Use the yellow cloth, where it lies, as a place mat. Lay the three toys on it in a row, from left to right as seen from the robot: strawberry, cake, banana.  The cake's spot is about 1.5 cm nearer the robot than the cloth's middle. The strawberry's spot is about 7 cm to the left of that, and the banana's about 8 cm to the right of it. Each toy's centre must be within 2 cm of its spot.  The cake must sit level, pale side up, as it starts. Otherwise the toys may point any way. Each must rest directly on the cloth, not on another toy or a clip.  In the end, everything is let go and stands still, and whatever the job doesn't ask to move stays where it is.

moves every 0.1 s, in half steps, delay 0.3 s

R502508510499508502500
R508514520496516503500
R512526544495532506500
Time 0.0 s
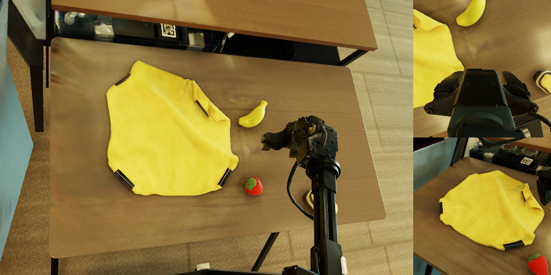C561 R605650305516597517402513517051

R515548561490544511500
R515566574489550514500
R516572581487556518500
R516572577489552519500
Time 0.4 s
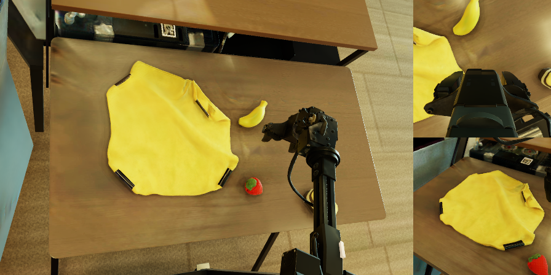C561 R606652310515598513406509533051

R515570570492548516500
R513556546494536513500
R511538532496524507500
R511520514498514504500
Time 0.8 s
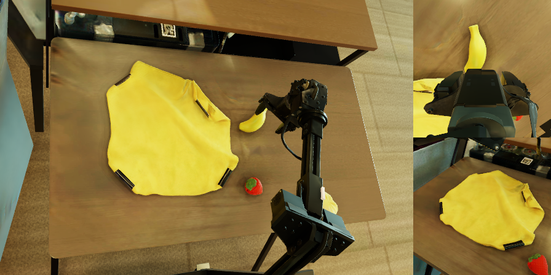C561 R608663326505600503424502565051

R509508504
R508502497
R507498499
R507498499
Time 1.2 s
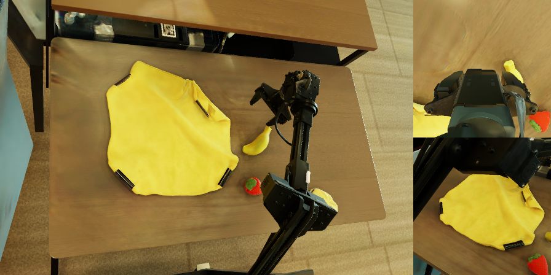C561 R609670332500600500434500575051

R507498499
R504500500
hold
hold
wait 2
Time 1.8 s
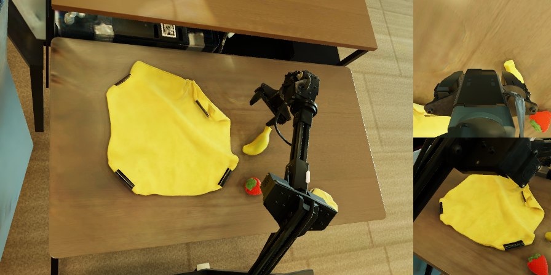C561 R609670332500600500434500575051

hold
R505484494
R509468486
R509464462500498500500
R512468439
R514486431503498499500
R515508432
R512520444
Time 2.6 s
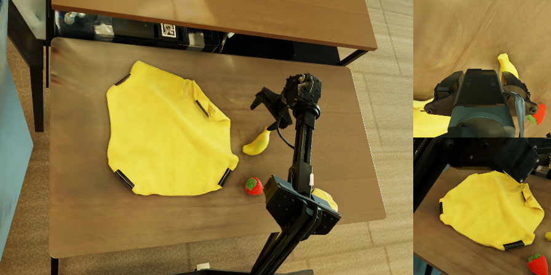C561 R609669327499600497435501576051

R509520460
R505506480
R503500490
R502496496
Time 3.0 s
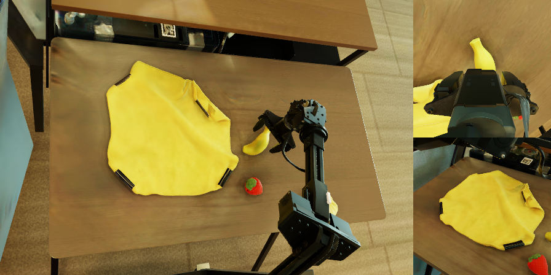C561 R611672316499600498435501576051

R504496497
R504496497
R502496496
R501496498
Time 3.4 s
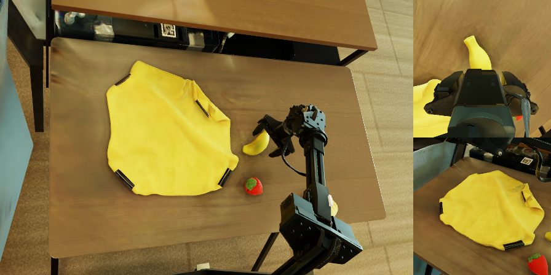C561 R611672314499600498435501576051

hold
hold
hold
R497510501
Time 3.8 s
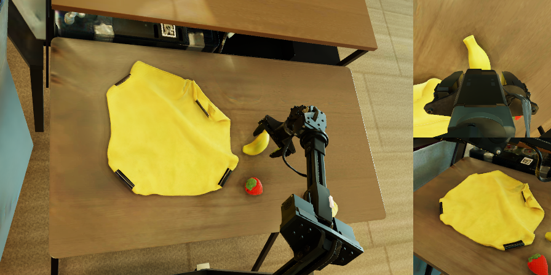C561 R611672314499600499434500576051

R496520500
R491534500
R488548501
R488546501
R492544498
R493534496
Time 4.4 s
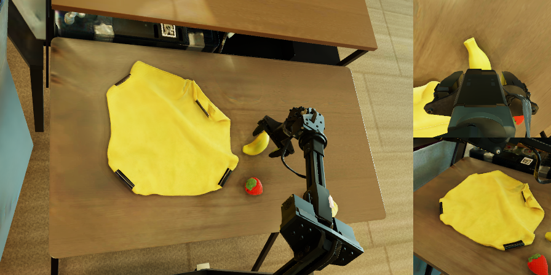C561 R612674314500600502434499576051

R494522499
R494514499497500501460
R494512499497500501460
R496510500497502501462
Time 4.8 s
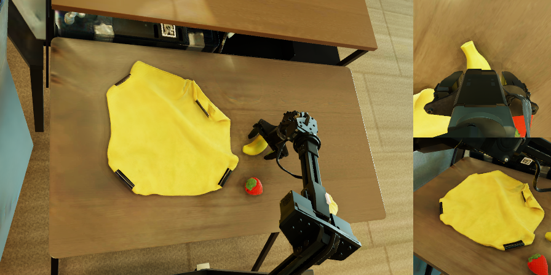C561 R612679314500600502435499576051

R494510499497500501471
R494510499497500501471
R496508500497500501471
R496508498
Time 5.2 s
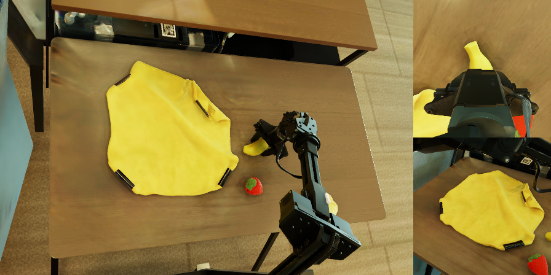C561 R612679314500600502435499576030

R496506498
R496504500
R497504501
R498504499
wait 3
R501484507
R504468515500496500490
R485448513500476500490
R467430508503458499490
R444438510508436497490
R428452511510420498490
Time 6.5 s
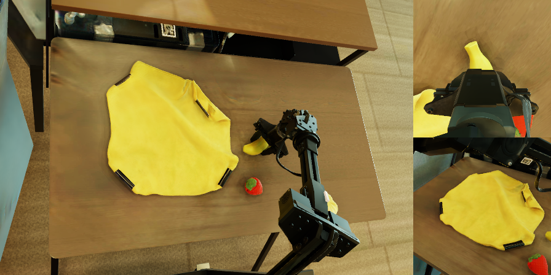C561 R611679315499600498432501574030

R414466507507410499490
R408476506505406498490
R416488508508416497490
R425500508509424500490
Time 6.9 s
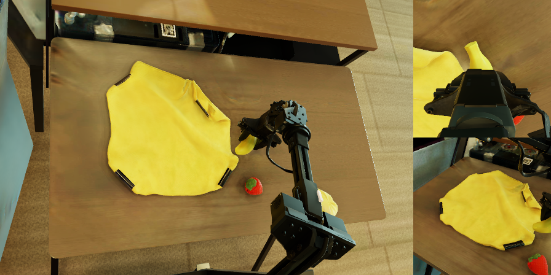C561 R599674315498600495406500533030

R447506508507446499490
R466508506505466498490
R485500504505482498490
R498490504504494500490
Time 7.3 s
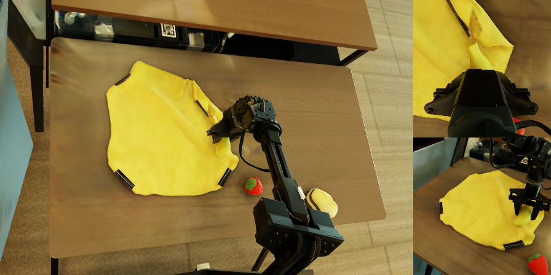C561 R583676316499600496403498476030

R505484504
R506484505
R506482505505500498490
R506482505
